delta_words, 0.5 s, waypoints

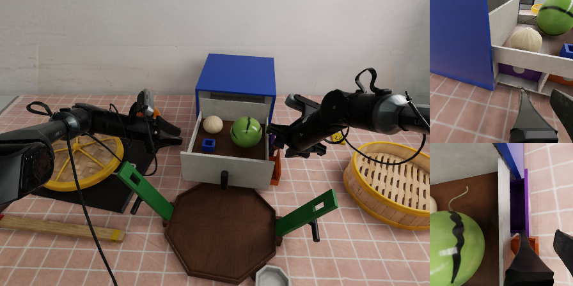R 171 441 465, -26 87 43, 93 35 -14, 36. L -95 439 512, 90 38 19, 20 2 -98, 33. Camera 510, 1 67 74, 100 -1 0

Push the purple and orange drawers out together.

R right 39 down 6 near 4 ccw 1 close 6 L open 1
